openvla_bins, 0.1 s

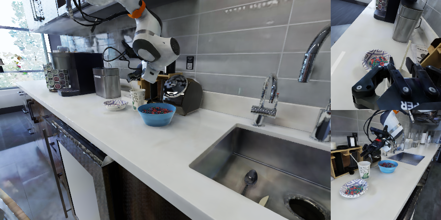R -182 -166 834, -66 22 72, 61 -41 68, 34. Camera 437, 0 -95 -31

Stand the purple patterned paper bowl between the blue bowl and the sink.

122 132 126 129 126 114 98
